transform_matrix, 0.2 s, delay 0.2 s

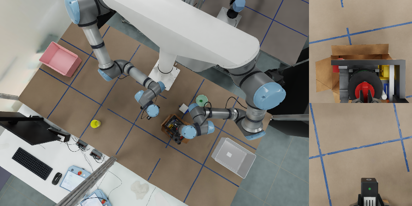R 407 119 236, 0 0 -100, -98 21 0, 31. L 413 365 285, 0 0 -100, -20 -98 0, 10. Camera 445 151 1362, -10 -6 -99, -50 87 0
right matrix: -0.207 -0.978 0.002 0.407 -0.978 0.207 -0.005 0.119 0.004 -0.003 -1.000 0.236; gripper: 0.031
left matrix: 0.979 -0.205 0.003 0.413 -0.205 -0.979 -0.002 0.365 0.003 0.001 -1.000 0.285; gripper: 0.010

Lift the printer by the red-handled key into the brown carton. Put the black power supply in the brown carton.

right matrix: -0.206 -0.979 0.002 0.408 -0.979 0.206 -0.004 0.120 0.003 -0.003 -1.000 0.236; gripper: 0.018
left matrix: 0.982 -0.191 0.002 0.415 -0.191 -0.982 -0.001 0.365 0.002 0.000 -1.000 0.269; gripper: 0.000
